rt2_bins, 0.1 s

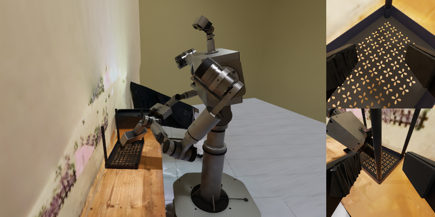R 436 -164 151, 72 59 -38, 63 -78 -1, 61. L 561 -36 48, 43 -47 -77, -73 -68 0, 72. Base. Head 0 57. Camera 362 1035 677, -2 -94 -34, -100 2 0

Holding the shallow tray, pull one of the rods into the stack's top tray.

0 130 131 125 129 127 129 78 128 127 126 128 128 128 1 128 128 128 128 128
